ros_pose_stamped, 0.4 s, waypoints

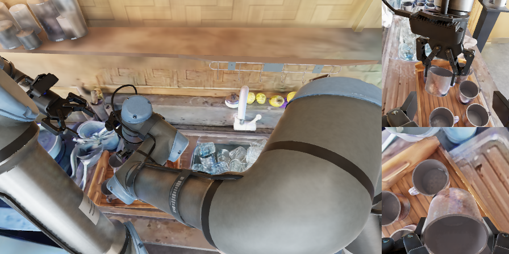R 446 289 146, 9 31 -95, 86 -50 -8, 68. L 459 415 285, -22 -80 -56, -98 16 15, 88. Camera 70 1 870, 57 10 -82, 11 -99 -5
right_pose: {position: {x: 0.4458, y: 0.2890, z: 0.1456}, orientation: {x: -0.859, y: -0.486, z: -0.116, w: 0.112}}
right_gripper: {position: 0.0676}
left_pose: {position: {x: 0.4589, y: 0.4146, z: 0.2847}, orientation: {x: 0.597, y: -0.649, z: 0.252, w: 0.398}}
left_gripper: {position: 0.0876}

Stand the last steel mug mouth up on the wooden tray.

right_pose: {position: {x: 0.4463, y: 0.2926, z: 0.1194}, orientation: {x: -0.885, y: -0.466, z: 0.012, w: 0.016}}
right_gripper: {position: 0.0363}
left_pose: {position: {x: 0.4542, y: 0.4400, z: 0.2946}, orientation: {x: 0.595, y: -0.649, z: 0.254, w: 0.400}}
left_gripper: {position: 0.0874}
